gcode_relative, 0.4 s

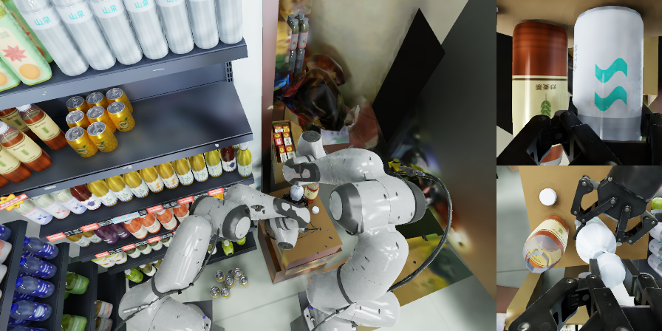R 543 -258 -402, 0 0 -100, -11 99 0, 30. L 555 -263 -549, 88 -33 -33, 35 94 0, 60. Camera -86 8 740, 55 -2 -84, -8 -100 -3

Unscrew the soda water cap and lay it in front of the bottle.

T1 G91 G1 X0.0 Y0.0 Z0.0 A0.0 B0.0 C0.0 S0.0
T2 G91 G1 X-0.5 Y0.0 Z-1.0 A0.2 B0.0 C-0.2 S88.3
